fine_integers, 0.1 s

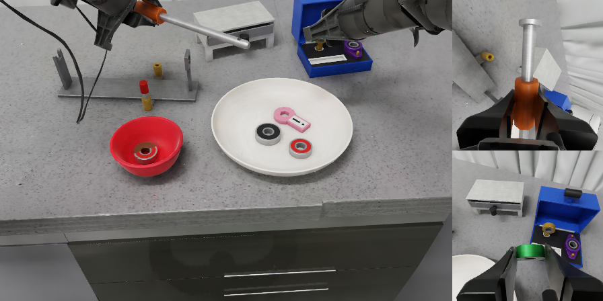R 474 -219 128, 77 26 -58, 35 -93 5, 34. L 501 69 150, 56 -43 -70, 56 -42 71, 24. Camera -133 -34 480, 69 -1 -72, -4 -100 -2
47360,-21869,12832,-26429,-5176,-13694,3359,50120,6925,14951,21454,10623,4416,2385

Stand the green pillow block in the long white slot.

50830,-23592,9842,-26886,-3162,-14116,0,50031,6928,14746,21531,10641,4376,0
